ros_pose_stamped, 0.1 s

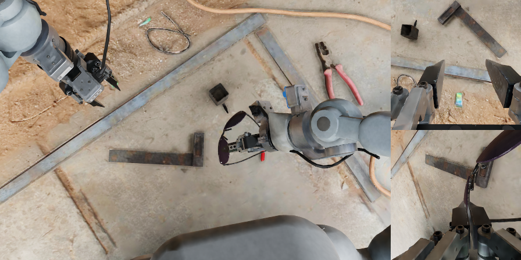R 269 -71 141, 6 66 -75, 2 -75 -66, 3. L 409 149 249, -30 -38 -87, -56 81 -16, 45. Camera 109 27 1451, 16 -3 -99, -19 -98 0
right_pose: {position: {x: 0.2691, y: -0.0705, z: 0.1412}, orientation: {x: -0.935, y: 0.002, z: -0.029, w: 0.354}}
right_gripper: {position: 0.0031}
left_pose: {position: {x: 0.4095, y: 0.1486, z: 0.2485}, orientation: {x: 0.267, y: -0.931, z: 0.147, w: 0.203}}
left_gripper: {position: 0.0453}

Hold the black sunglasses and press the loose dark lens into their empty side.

right_pose: {position: {x: 0.2599, y: -0.0596, z: 0.1347}, orientation: {x: -0.937, y: 0.075, z: -0.019, w: 0.339}}
right_gripper: {position: 0.0000}
left_pose: {position: {x: 0.4116, y: 0.1477, z: 0.2508}, orientation: {x: 0.264, y: -0.931, z: 0.149, w: 0.201}}
left_gripper: {position: 0.0464}
